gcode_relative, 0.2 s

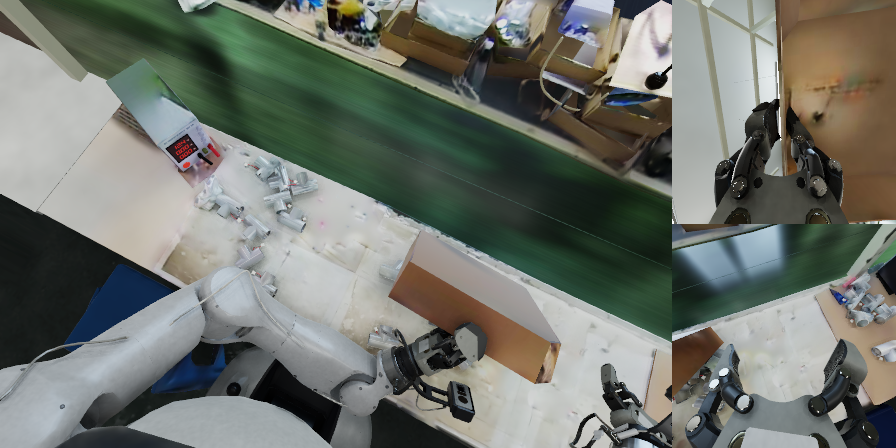R 398 -557 207, 75 -29 -59, -36 -93 1, 121. L 353 -225 293, 70 -54 48, 57 2 -82, 6. Camera 245 -6 916, 27 13 -95, 44 -90 0

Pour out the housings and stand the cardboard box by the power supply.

T2 G91 G1 X-4.2 Y0.1 Z18.4 A-0.3 B-1.2 C0.3 S0.0
